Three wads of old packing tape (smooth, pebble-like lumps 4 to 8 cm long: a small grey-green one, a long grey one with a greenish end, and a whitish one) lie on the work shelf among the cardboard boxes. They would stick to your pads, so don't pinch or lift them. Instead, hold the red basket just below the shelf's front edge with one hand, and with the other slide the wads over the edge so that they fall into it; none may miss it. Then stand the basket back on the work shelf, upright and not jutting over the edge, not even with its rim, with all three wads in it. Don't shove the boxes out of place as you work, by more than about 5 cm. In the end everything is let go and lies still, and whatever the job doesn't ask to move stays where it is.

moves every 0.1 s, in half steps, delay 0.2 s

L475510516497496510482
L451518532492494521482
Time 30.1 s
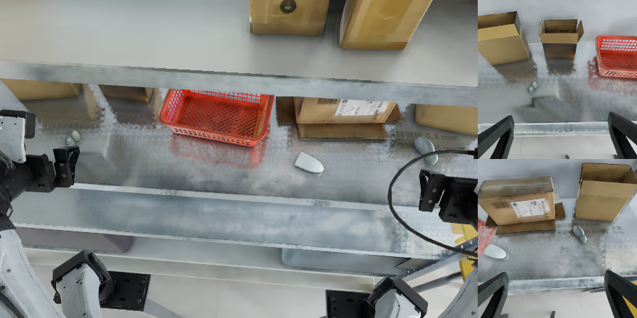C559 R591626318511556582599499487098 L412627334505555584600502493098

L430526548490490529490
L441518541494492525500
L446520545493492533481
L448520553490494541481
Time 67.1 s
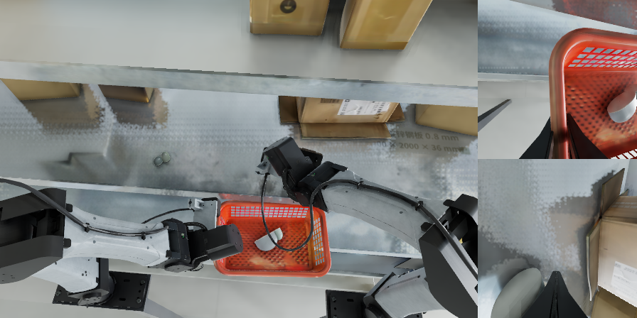C559 R538679353522568570522427565000 L488701315527585546596472497012

R503508401496510498500
R508508403496510496500
R514510406495510494500
R524508434497512494500
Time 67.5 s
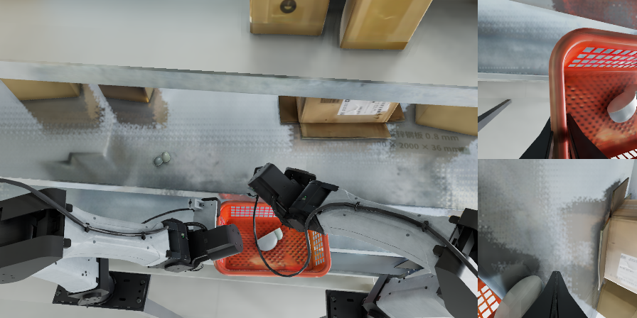C559 R533678340520569570521427565000 L488701315527585546596472497012

R532498451495510492500
R535488461495506488500
R527452484499504494500
R517416507504504502500
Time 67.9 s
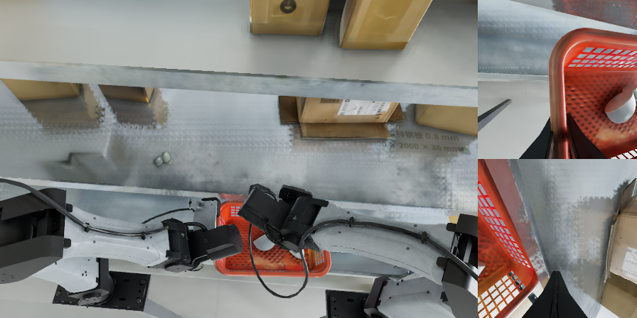C559 R531679331522570568521428567000 L488701315527585546596472497012

R513424513505506506500
R519454506
R530490493497502492500
R531504489495502488500
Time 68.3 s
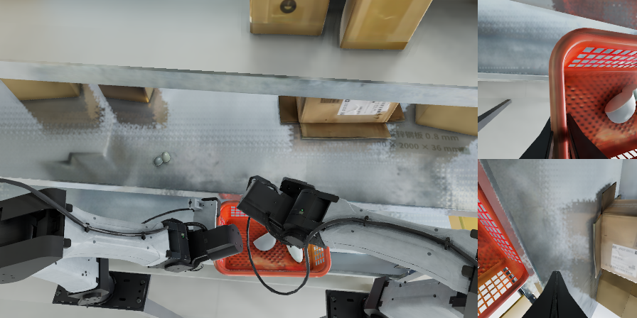C559 R529669332519569570524427564000 L488701315527585546596472497012

R527502492495502490500
R525502492497502492500
R522502494497502494500
R516502497
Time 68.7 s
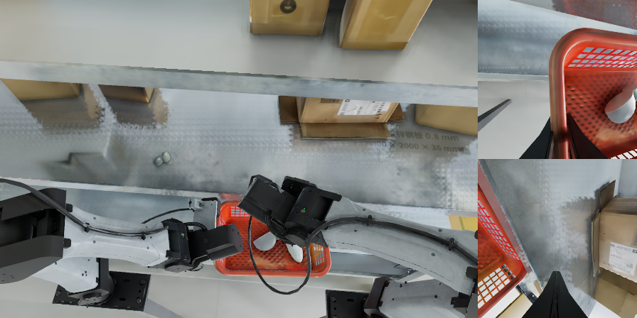C559 R531669331520569569523428565000 L488701315527585546596472497012

R512502497
R506504497
hold
hold
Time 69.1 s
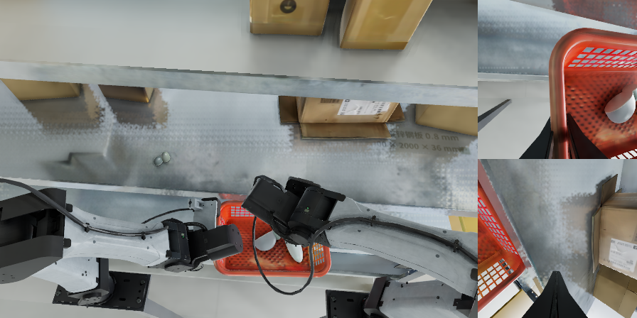C559 R533668331522569569522428566000 L488701315527585546596472497012

hold
hold
R474504502493508513500 L470502505500504502490
R452508504486516525500 L441502509500510504490
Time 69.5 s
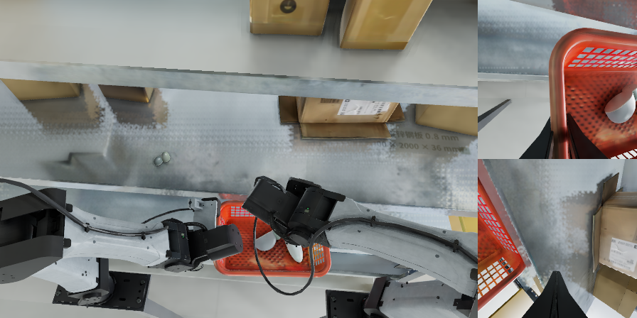C559 R533669331523569569521428566000 L488701315527585546596472497012

R450508504486516525500 L444502507498510504490
R442506507483518532500 L444500507498514502490
R444506507481520532500 L442502505496514502490
R443506509481520532500 L432508504496514504490
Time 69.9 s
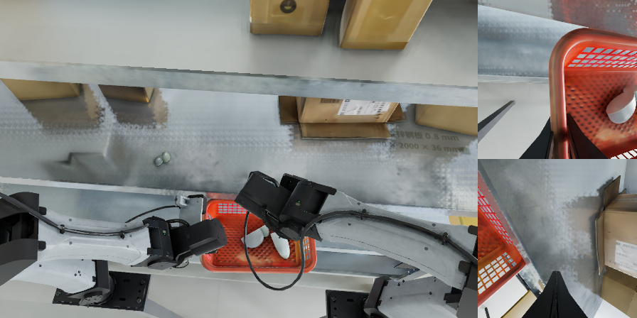C559 R529669332521573565529432567000 L479700317526584547596472496012

R437506511479522536500 L430506506496514502490
R435508510477524538500 L430506504496516504490
R441508509479520534500 L440508501496514504490
R433508510477522536500 L467508493496514504490
